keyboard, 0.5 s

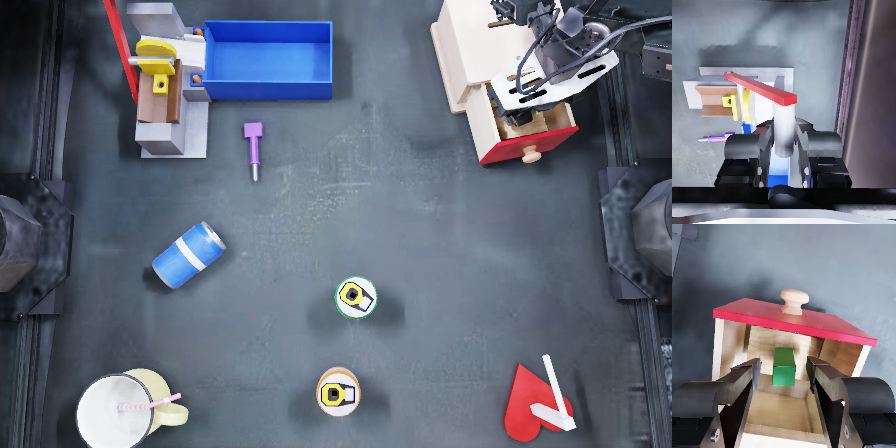R 253 665 275, -1 100 0, -92 -1 -39, 39. L -249 560 405, 0 100 -1, -1 1 100, 15. Camera 744, 0 98 18, 100 0 0

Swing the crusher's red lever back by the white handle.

R> w1 L> r19 s49 x15
